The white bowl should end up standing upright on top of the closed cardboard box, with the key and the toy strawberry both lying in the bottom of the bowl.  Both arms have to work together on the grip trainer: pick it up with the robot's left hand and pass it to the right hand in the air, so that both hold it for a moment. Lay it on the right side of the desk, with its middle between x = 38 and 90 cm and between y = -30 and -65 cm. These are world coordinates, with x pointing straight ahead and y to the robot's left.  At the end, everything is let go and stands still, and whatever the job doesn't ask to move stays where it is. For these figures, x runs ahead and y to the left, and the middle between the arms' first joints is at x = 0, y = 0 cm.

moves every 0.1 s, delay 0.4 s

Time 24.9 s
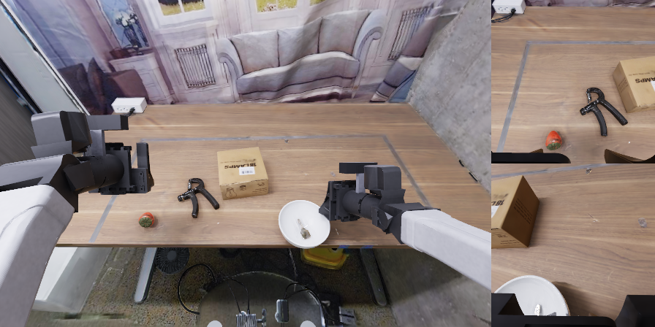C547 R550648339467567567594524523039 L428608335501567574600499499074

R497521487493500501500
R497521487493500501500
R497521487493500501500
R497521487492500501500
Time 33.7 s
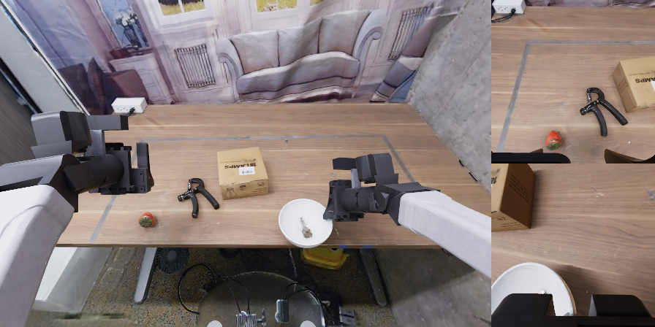C547 R546640337469577555595526518007 L428608335501567574600499499074

R467449537508507507493
R476457528507506507493
R474460530507506507493
R471461532507506507493
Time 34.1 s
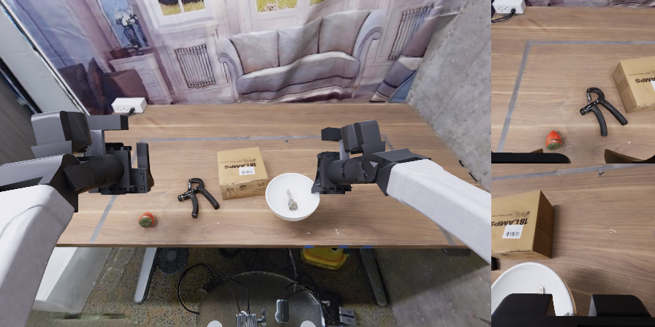C547 R536629347469576558595526517007 L428608335501567574600499499074

R465460537508506507493
R470462529508505507493
R470464529508505508493
R469466532508505508493
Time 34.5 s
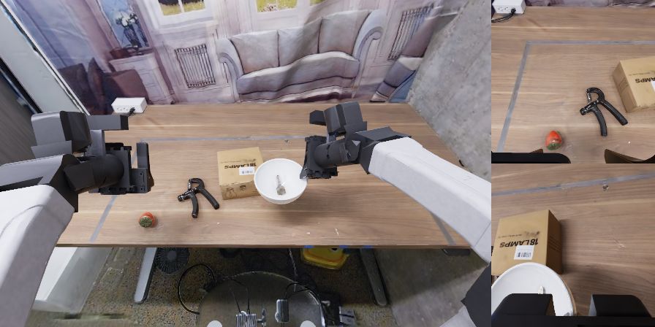C547 R530625355471576558596527511007 L428608335501567574600499499074

R465468537508505508493
R470469528507504507493
R470473527507504507493
R470475530507505507493
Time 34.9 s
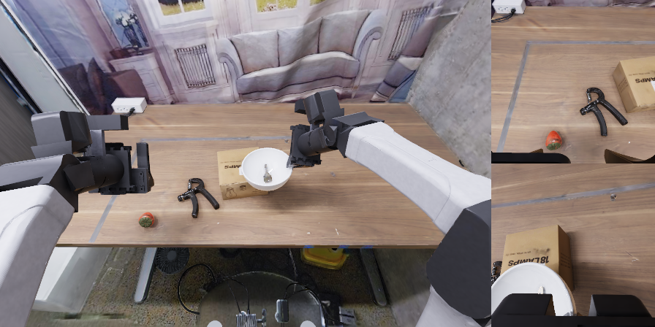C547 R520623366472575560595529507007 L428608335501567574600499499074

R467477535507505508493
R473477527507504507493
R480482518506503506493
R487484512506502505493
